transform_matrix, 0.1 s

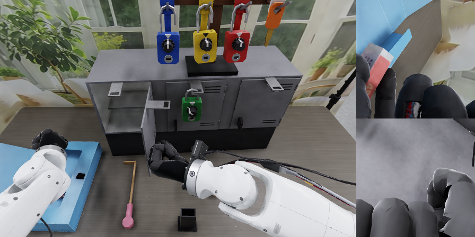R 449 40 239, 97 11 -21, 11 -99 0, 0, tips -18 -150 191, -13 -144 183, -16 -120 109, -5 -119 103, 9 -115 89. L 499 416 122, -1 52 -86, 95 26 14, 17, tips -28 159 176, -15 172 172, -9 140 101, 4 137 77, 16 137 66. Camera 78 -9 697, 73 0 -69, 0 -100 0
right matrix: 0.209 0.110 0.972 0.449 0.020 -0.994 0.109 0.040 0.978 -0.003 -0.210 0.239; gripper: 0.000; thumb: -0.018 -0.150 0.191; index: -0.013 -0.144 0.183; middle: -0.016 -0.120 0.109; ring: -0.005 -0.119 0.103; little: 0.009 -0.115 0.089
left matrix: -0.297 0.955 -0.012 0.499 0.816 0.260 0.516 0.416 0.496 0.144 -0.856 0.122; gripper: 0.017; thumb: -0.028 0.159 0.176; index: -0.015 0.172 0.172; middle: -0.009 0.140 0.101; ring: 0.004 0.137 0.077; little: 0.016 0.137 0.066

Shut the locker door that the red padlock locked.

right matrix: 0.209 0.102 0.973 0.446 0.019 -0.995 0.101 0.072 0.978 -0.003 -0.210 0.239; thumb: -0.019 -0.150 0.191
left matrix: -0.332 0.943 -0.035 0.495 0.803 0.302 0.514 0.454 0.495 0.142 -0.857 0.112; gripper: 0.000; thumb: -0.028 0.158 0.177
